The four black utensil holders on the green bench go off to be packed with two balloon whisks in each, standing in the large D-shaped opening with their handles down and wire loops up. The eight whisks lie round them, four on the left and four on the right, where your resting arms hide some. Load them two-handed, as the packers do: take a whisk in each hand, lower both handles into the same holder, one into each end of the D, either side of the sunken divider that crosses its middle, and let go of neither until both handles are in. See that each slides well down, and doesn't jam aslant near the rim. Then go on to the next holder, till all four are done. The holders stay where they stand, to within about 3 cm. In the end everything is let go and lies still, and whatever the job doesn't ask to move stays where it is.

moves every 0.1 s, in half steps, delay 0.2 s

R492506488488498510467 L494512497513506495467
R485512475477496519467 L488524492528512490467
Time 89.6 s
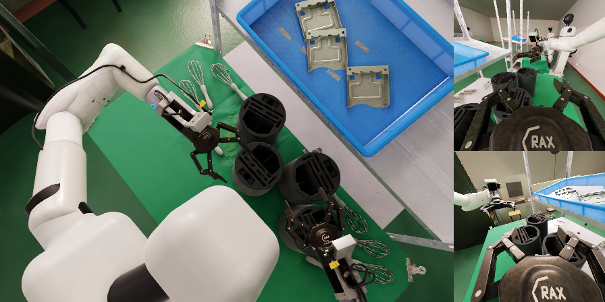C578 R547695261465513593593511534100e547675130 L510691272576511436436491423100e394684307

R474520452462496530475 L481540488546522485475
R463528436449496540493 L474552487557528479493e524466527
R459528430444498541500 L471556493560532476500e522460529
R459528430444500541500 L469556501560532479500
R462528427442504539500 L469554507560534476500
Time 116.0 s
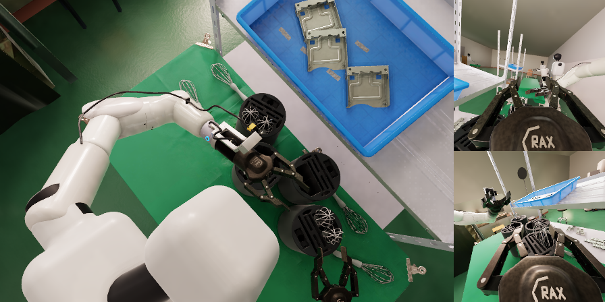C578 R566702224496500600597526504066e540663115 L537668255570464438429481432066e416691307

R455512481487488520500 L392388550468506482500
R455512483488490519500 L392392550470506483500
R454516485487490520500 L390392551469508480500e455508483
R455522483487492520500 L387394551469510480500e461512480
R458524486487492520500 L386400550469510477500
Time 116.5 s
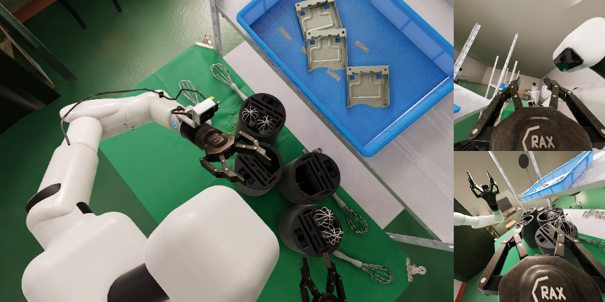C578 R555704219485509598589545509066e540656113 L509638268558437448422476443066e403691305

R458526486485492522500 L385402552471510476500
R463528485487494520500 L379408555472512474500
R464530483485496522500 L374410558473514473500
R471534484483496522500 L371420561475516471500
R478536483481498523500 L367426562476516470500e496530472
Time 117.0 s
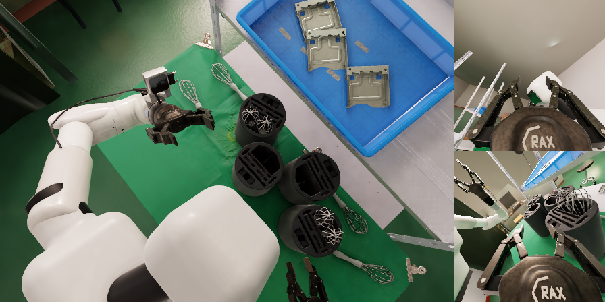C578 R544710215477517596578563508066e540652112 L479613282536415463411481458066e397694300

R495534485481502521500 L364438562479516467500e512554451
R508534486481504521500 L363448564479518467500
R522532488481506518500 L361462568480518465500
R531534487479506516500 L356468571484520464500
R538530489481508515500 L359484577486518462500
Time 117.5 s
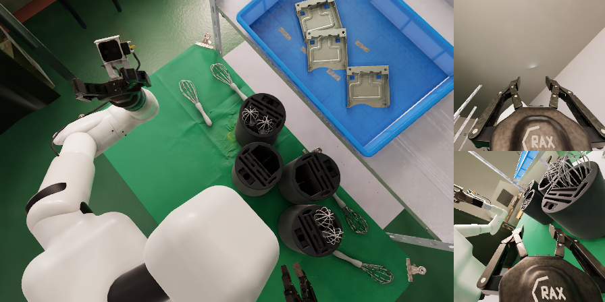C578 R544719211474528592563578494066e541650112 L443597298505403476403501476066e400702294

R544526491484510512500 L355490575488518459500
R544524494484510512500 L355502578491520456500
R545524495485510511500 L355510578495520455500e583500511
R547522497486510509500 L357524578498520452500e594488519
R545522495486510509500 L360534581499520450500
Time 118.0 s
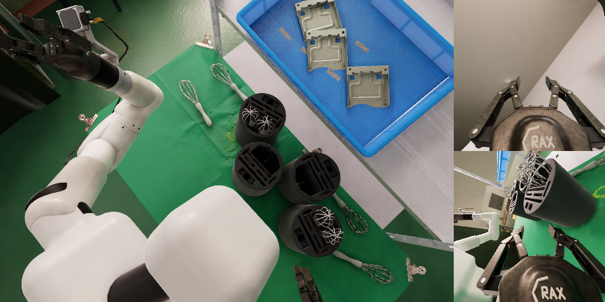C578 R554726208477540589550583475066e542650113 L407596318468406487406533493066e415705292

R547520497485510508500 L365546582502520448500
R545520498485510508500 L366556581506520446500
R547518497486512506500 L375572580509518443500
R547520497486512506500 L383582580509518440500
R545520495483512506500 L400598579512518437500
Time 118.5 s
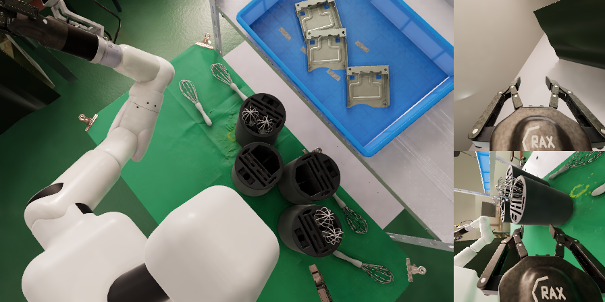C578 R566732207482551584539582459066e544650115 L373609339429430494430570511066e434695300

R547518497483512506500 L411608582513518436500
R545516495486512506500 L433624579514516431500
R546518494486512506500 L452634578517516429500
R545520495485512505500 L486640571518516427500
R545518495486512503500 L508644565521514427500
